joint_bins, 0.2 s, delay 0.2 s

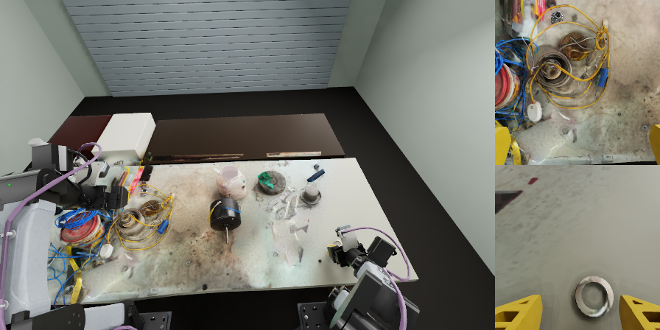R joints -46 64 11 -4 -36 -51, 217 -394 29, 72 10 -68, 23 -97 10, 49. L joints 12 78 98 -83 5 12, 279 354 316, 47 1 -88, -1 -100 -1, 93. Camera -88 -46 847, 67 -2 -75, -5 -100 -1

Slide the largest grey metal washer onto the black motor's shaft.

128 128 129 127 128 128 131 128 128 128 128 128 128 255
